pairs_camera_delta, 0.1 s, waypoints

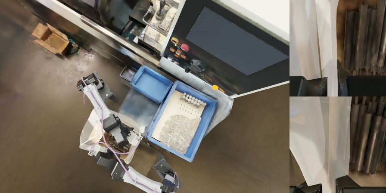R -194 345 1079, -41 -6 91, 46 -88 15, 4. L -112 214 1104, 40 34 85, -47 87 -13, 3. Camera 1299, 0 -14 -99

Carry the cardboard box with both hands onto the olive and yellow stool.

R: position x=-1 y=+24 z=+14 rotation rx=+0.6 ry=+2.0 rz=+0.6 grip=-4 | L: position x=+1 y=+25 z=+12 rotation rx=+1.3 ry=-0.8 rz=-1.2 grip=-3
